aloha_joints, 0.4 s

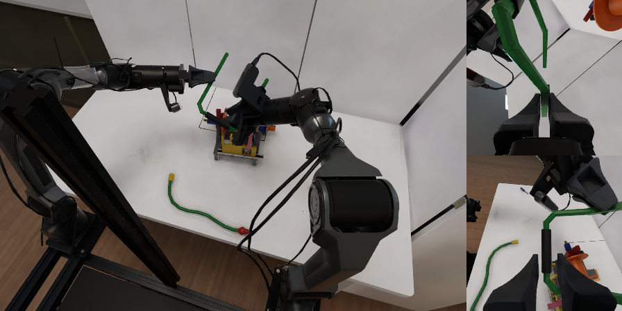R joints 18 89 -64 63 53 -105, 308 -42 269, 18 81 -55, 98 -11 16, 24. L joints -12 103 -66 75 -60 84, 402 33 300, 36 -93 -8, 66 31 -68, 10. Camera -159 -195 799, 55 16 -82, 29 -96 0
[-0.214, 1.795, -1.157, 1.306, -1.041, 1.461, 0.10, 0.311, 1.550, -1.112, 1.104, 0.929, -1.827, 0.24]

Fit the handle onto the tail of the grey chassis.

[-0.214, 1.794, -1.156, 1.291, -1.036, 1.467, 0.00, 0.307, 1.544, -1.111, 1.098, 0.937, -1.825, 0.24]
